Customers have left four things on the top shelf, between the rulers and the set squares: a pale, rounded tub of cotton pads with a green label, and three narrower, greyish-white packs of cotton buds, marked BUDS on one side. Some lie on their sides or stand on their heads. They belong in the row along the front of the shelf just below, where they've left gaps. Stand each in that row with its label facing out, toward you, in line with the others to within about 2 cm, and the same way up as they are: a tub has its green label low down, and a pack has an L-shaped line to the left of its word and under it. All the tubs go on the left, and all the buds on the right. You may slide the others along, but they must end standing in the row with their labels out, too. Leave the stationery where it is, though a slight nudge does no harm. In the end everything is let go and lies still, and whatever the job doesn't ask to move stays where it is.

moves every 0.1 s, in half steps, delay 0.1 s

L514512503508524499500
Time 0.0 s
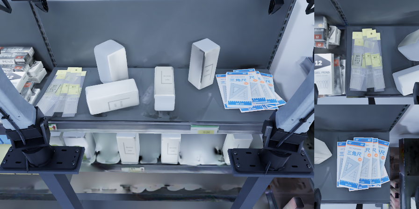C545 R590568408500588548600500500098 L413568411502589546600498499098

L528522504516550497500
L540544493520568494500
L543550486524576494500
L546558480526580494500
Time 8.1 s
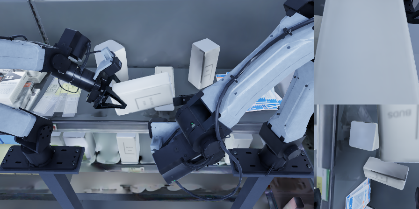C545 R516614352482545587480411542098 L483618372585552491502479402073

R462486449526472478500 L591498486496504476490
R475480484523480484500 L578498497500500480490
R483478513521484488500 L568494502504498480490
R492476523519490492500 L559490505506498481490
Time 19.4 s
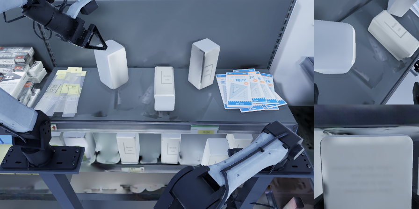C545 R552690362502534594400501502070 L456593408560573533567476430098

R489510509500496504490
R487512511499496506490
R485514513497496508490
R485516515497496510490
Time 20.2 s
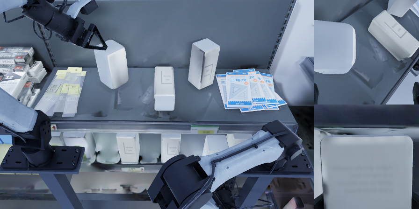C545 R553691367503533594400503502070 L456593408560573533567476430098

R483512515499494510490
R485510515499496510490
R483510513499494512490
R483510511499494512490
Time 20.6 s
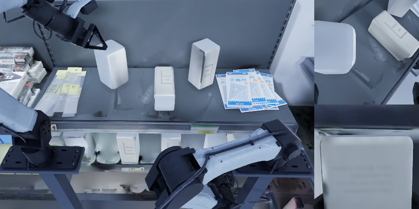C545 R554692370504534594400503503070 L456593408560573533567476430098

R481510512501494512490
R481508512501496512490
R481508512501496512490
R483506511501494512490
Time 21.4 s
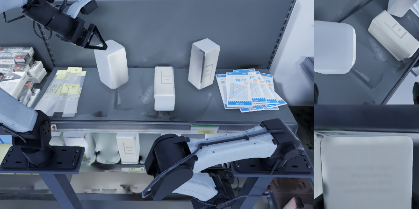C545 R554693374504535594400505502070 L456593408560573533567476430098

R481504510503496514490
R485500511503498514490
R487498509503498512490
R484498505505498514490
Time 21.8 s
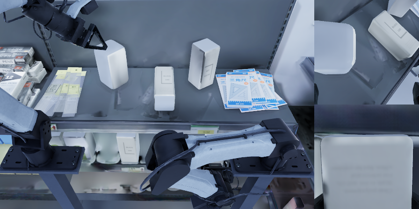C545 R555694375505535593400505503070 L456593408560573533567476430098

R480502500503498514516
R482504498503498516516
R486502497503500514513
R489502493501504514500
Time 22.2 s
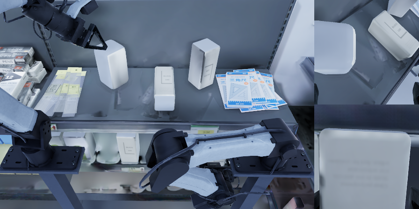C545 R556693375505534594400506503085 L456593408560573533567476430098

R491502487501504514508
R490504479501506514508
R491506471499506514505
R495508468499510514500
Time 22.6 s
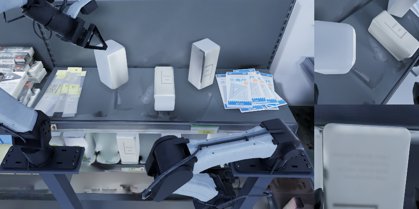C545 R555692373503532595400505502093 L456593408560573533567476430098

R499506468497510512500
R499508466497510510500
R499508468497508510500
R495512468497506510500
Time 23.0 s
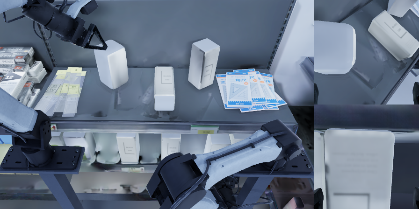C545 R554692368502532595400504500093 L456593408560573533567476430098

R494512476495506510478
R493514485495504510478
R495514492495504510460
R492514495495504510464
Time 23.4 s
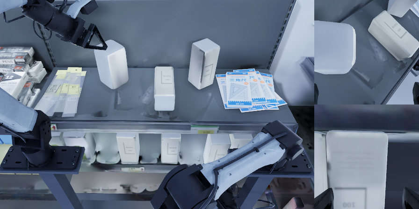C545 R553692366501532595400504500058 L456593408560573533567476430098

R488516495495502510478
R484518495495500512500
R478520502493498513500
R473522510493496515500
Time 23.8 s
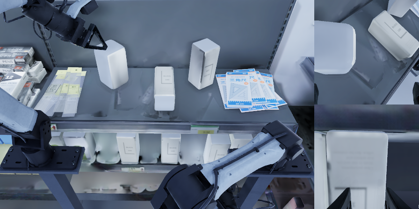C545 R553692366501532595400504500036 L456593408560573533567476430098

R469520519493496515500
R468518525495494516500
R468516527495492516500
R466514527498492518500
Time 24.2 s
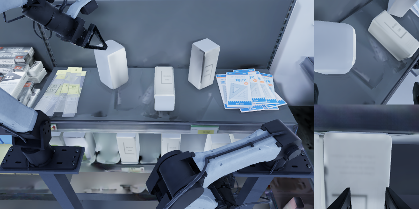C545 R554693371503533594400505501036 L456593408560573533567476430098

R468512525499494516500
R468510523500496518500
R477508518499498516500
R489502515501500514500
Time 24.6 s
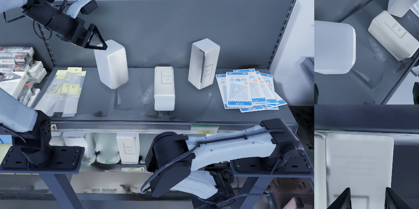C545 R555693375504534594400505503036 L456593408560573533567476430098

R485504507501498514500
R480504504501498514500
R476504502501498516500
R478502502501500516500
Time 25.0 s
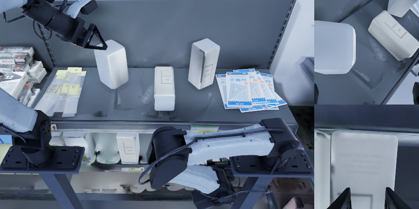C545 R556693376505534594400507502036 L456593408560573533567476430098

R480502502501500516500
R480502500501500516500
R482502500501500516500
R484502499501500514500
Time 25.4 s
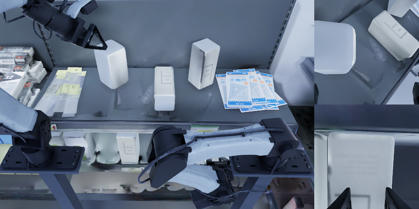C545 R555693376504534594400505502036 L456593408560573533567476430098

R486502499501500512500
R492502499501500508500
R494502501
R496502500
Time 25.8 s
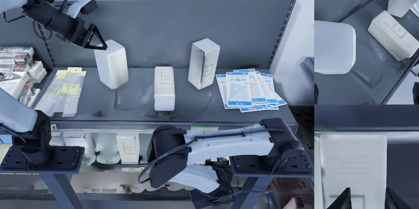C545 R554693376502533594400501502036 L456593408560573533567476430098

hold
hold
hold
R511496487500506496500
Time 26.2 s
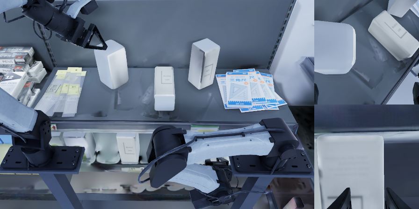C545 R553694376502533594400499502036 L456593408560573533567476430098

R520490476498512496500
R517486462500512496540
R516480456500512496540
R500478456499524508540
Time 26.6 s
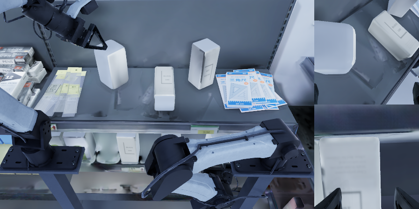C545 R552694371500533594400497501076 L456593408560573533567476430098

R489472461496538520523
R475472466493552533513
R467472471491556541500
R472474472490560543500
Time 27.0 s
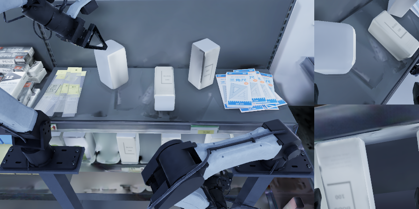C545 R545692366509538592404478518098 L456593408560573533567476430098

R478474472489560541500
R477474468488560543500
R475474466488560545500
R473474466486560545500
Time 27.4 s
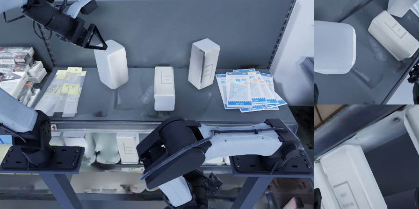C545 R538689362522548585421457544098 L456593408560573533567476430098

R471476466486560545500
R469476467486562547500
R465476469486562547500
R465474471486562547500
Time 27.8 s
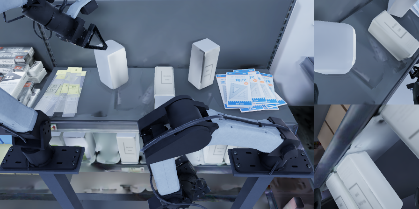C545 R531686359530559575450443565098 L456593408560573533567476430098

R466472475486562547500
R460472475486562551500
R456470478488562553500
R456464480490562553500
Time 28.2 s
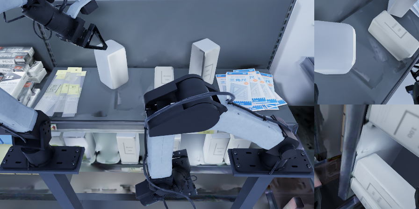C545 R525682357532571563486438577098 L456593408560573533567476430098

R454460484493562555500
R455450486497560556500
R457442486501558558500
R463428485509554557500
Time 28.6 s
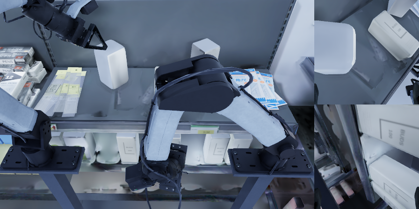C545 R517675356526579555526439575098 L456593408560573533567476430098

R467420487513550557500
R469412493519548559500
R472406498525544558500
R473402508529542560500
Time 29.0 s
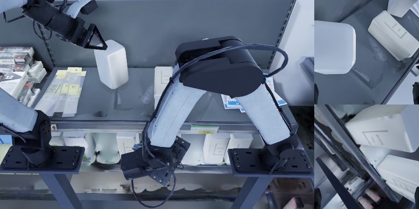C545 R512663356516581557558446561098 L456593408560573533567476430098

R475400516531540560500
R478398528533540559500
R479396536535538559500
R482396544535538561500
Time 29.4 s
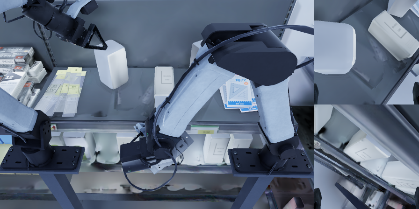C545 R508649359505574567582458540098 L456593408560573533567476430098

R486396551535536561500
R489396559537536561500
R492396565537538561500
R492398565537536561500
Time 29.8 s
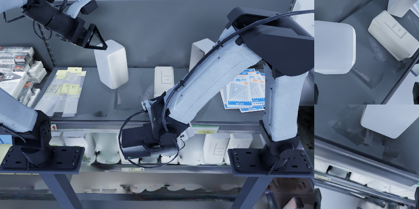C545 R506635367499562578596479519098 L456593408560573533567476430098

R491400563535534561500
R495430555526526546500
R496464547517520533500
R497498532510512517500
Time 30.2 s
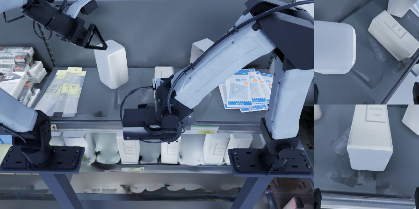C545 R507626376499551586600497502098 L456593408560573533567476430098

R498516522503506508500
R493514513
R491510507
R488502501
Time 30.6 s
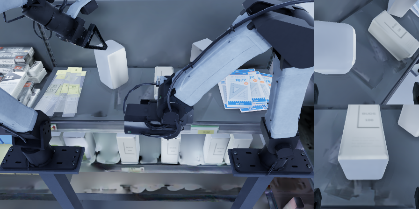C545 R508628379501550586600499499098 L456593408560573533567476430098

R488500501
R490500501
R490500501
R492500501
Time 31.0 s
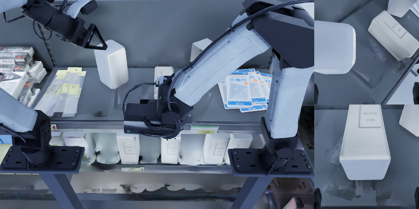C545 R507628379500550586600500499098 L456593408560573533567476430098

R494500501
hold
hold
hold
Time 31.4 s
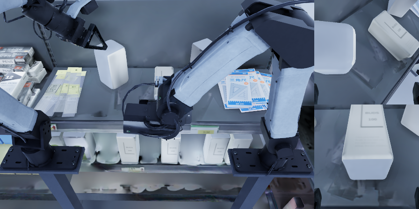C545 R507628379500550587600501500098 L456593408560573533567476430098

hold
R491506515500498502500
R485514531498496504500
R488522543
R492528545
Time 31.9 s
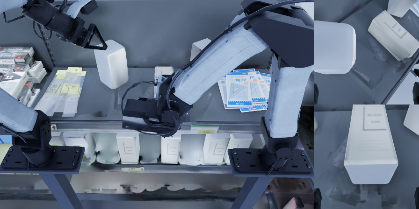C545 R506629383500550587600502499098 L456593408560573533567476430098

R491530541498494502500
R487530541498494502500
R489532539496494502500
R491532539496494502500
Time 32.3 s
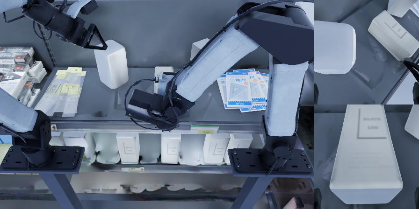C545 R508633391502549587600499499098 L456593408560573533567476430098

R493528531494494504500
R492524525494496504500
R489516517496496504500
R491512511
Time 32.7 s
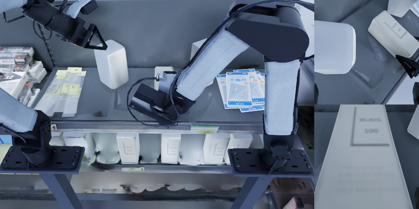C545 R508636396502549587600499498098 L456593408560573533567476430098

R492510505496496504500
R494508499496498504500
R494510497494498504500
R496510496494498503500
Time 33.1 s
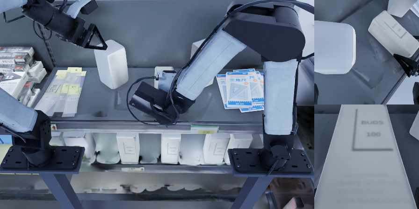C545 R508637397502548588600499498098 L456593408560573533567476430098

R494508497494498504500
R494508497494498504500
R496506496
R496504498
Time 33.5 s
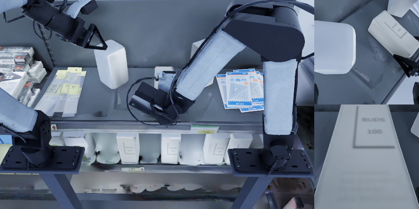C545 R508637397501550587600499499098 L456593408560573533567476430098

hold
hold
hold
hold
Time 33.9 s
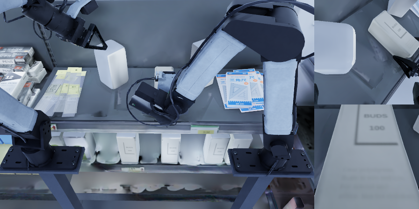C545 R507638397500551586600500500098 L456593408560573533567476430098

R500500500502500500460 L515496485506520501500
R500500500502500500460 L529490469510540501500
R502500500502500500470 L541488458514558503500
R502500500502500500481 L546488456516566505500
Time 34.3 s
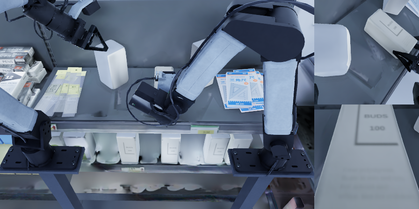C545 R507638397500551586600500500067 L459592405563573527558479421098

R506502497500500496481 L550494454516572505500
R510504497499500494481 L552500451516574505500
R511480493501498492490 L552504449516574503500
R513458491501498488490 L550508448516574503500
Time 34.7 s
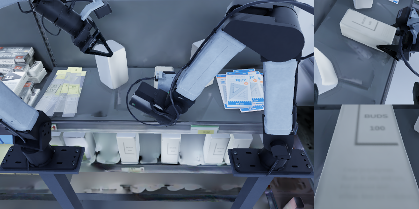C545 R507638397500550586600501500067 L467592400567573510528487405098

R506434477505492494490 L550510446516574501500
R493414466508486503490 L548510446516574501500
R482426427514472505490 L545512444514574501500
R485452397516460499490 L545512442514574501500
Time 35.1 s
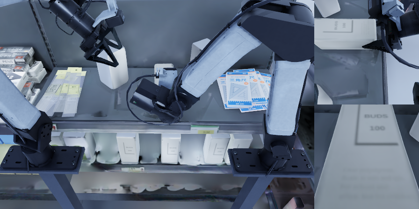C545 R506630391494550587600502506067 L476594394566575491491495400098

R496476380519454492490 L543512440512574499500
R498480386522454494490 L541514438512574499500
R498472406522462500490 L537514437510574499500
R495466422521468506490 L533516437510574501500
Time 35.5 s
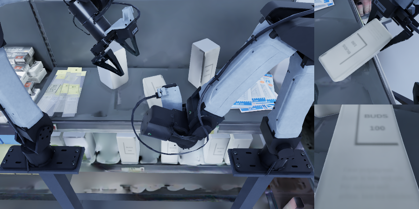C545 R506632370472547584593493535067 L485597387559576473455503411098

R495464440519474508490 L531516437510574501500
R498468450517478507490 L527518437512572501500
R499468460517482507490 L523522442510566503500
R497470464515484507490 L519526446510560505500
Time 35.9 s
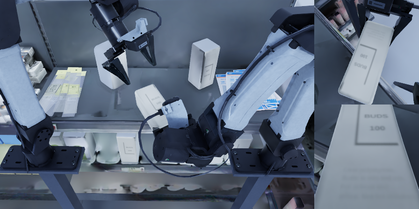C545 R506631360459544580587492549067 L493599378548578459426511433098

R498470480513492507490 L512530457507542507500
R497470494511498509490 L505534465503524508500
R498470502509502509490 L494524478499510508500
R498470504509502509490 L489520487499504508500
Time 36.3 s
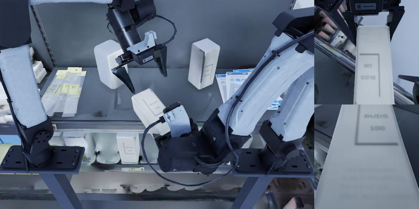C545 R506631357455542579584491553067 L497602373541579455416513447098

R498472504509502507490 L485516491497502508500
R498472504509502507490 L483514491497502508500
R498476502506502505490 L483514491495502508500
R498484502504500504490 L483514489495502508500
